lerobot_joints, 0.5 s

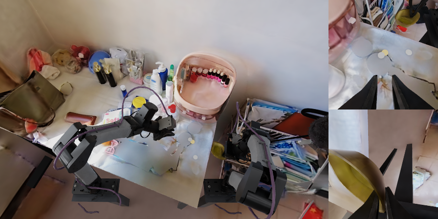R joints -22 67 33 -62 -18 -11, 139 -310 60, 3 32 -95, -22 -92 -32, 7. L joints -44 97 54 -2 35 25, 234 -51 120, 1 -81 -59, -99 -7 8, 20. Camera -137 -22 972, 50 1 -86, 1 -100 -1
{"right_j1.pos": -22.4, "right_j2.pos": 66.5, "right_j3.pos": 33.2, "right_j4.pos": -62.5, "right_j5.pos": -18.2, "right_j6.pos": -10.5, "right_grip.pos": 8, "left_j1.pos": -43.6, "left_j2.pos": 97.0, "left_j3.pos": 53.5, "left_j4.pos": -2.4, "left_j5.pos": 35.2, "left_j6.pos": 25.2, "left_grip.pos": 22}

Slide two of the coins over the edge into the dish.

{"right_j1.pos": -34.5, "right_j2.pos": 79.3, "right_j3.pos": 33.1, "right_j4.pos": -55.8, "right_j5.pos": -18.0, "right_j6.pos": -33.7, "right_grip.pos": 0, "left_j1.pos": -44.4, "left_j2.pos": 108.9, "left_j3.pos": 59.8, "left_j4.pos": 1.0, "left_j5.pos": 40.0, "left_j6.pos": 35.5, "left_grip.pos": 21}
